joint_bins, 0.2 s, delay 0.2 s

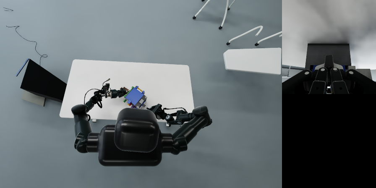R joints 55 -41 -26 109 -113 -8 -25, 275 -113 68, 44 56 -71, -79 62 0, 3. L joints -44 14 -14 -39 42 -43 -24, 416 62 97, 26 -89 -37, 24 -32 92, 0. Camera 10 -45 1283, 31 0 -95, 2 -100 1

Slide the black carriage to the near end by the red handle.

128 128 128 128 128 128 128 9 129 129 128 123 126 131 131 0
